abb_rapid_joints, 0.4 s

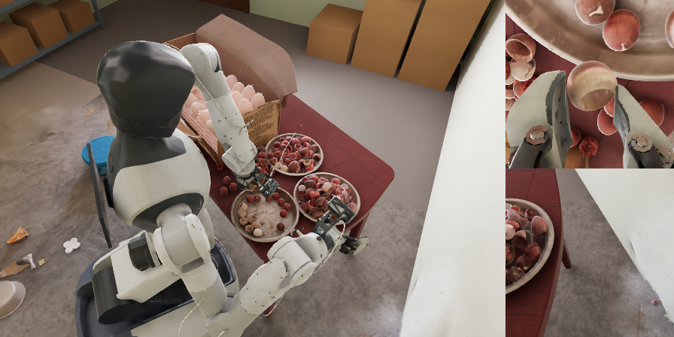R joints -80 -58 120 -130 -35 -7 77, 458 -344 288, 93 25 -27, 26 -97 -3, 126. L joints 133 96 -138 -115 -46 18 -42, 305 42 92, 21 16 -96, -88 -40 -26, 27. Camera 3 -717 1123, 25 61 -75, 93 -38 0
T_ROB_R: MoveAbsJ [-80.4,-58.0,120.0,-130.3,-35.2,-7.0,77.4], vmax, fine, tool0;
T_ROB_R: g_MoveTo 126.2;
T_ROB_L: MoveAbsJ [133.0,95.6,-137.6,-115.4,-45.6,17.5,-41.6], vmax, fine, tool0;
T_ROB_L: g_MoveTo 26.5;

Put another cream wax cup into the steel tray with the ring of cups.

T_ROB_L: MoveAbsJ [143.6,97.2,-138.3,-105.2,-29.4,-5.1,-41.2], vmax, fine, tool0;
T_ROB_L: g_MoveTo 10.3;
